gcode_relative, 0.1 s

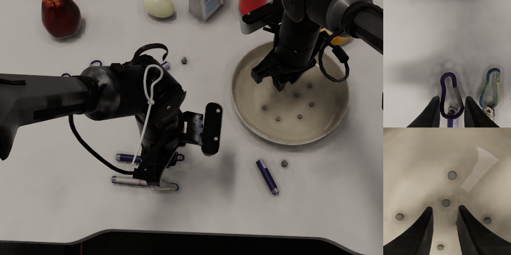R 397 -129 38, -2 -1 -100, 56 -83 -1, 21. L 242 70 35, -2 2 -100, -100 5 2, 20. Camera -9 -8 715, 41 5 -91, 7 -100 -2

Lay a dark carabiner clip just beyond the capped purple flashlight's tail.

T1 G91 G1 X0.0 Y0.0 Z0.0 A0.0 B0.0 C0.0 S21.5
T2 G91 G1 X-0.1 Y-1.0 Z-1.2 A0.0 B0.0 C0.0 S0.0
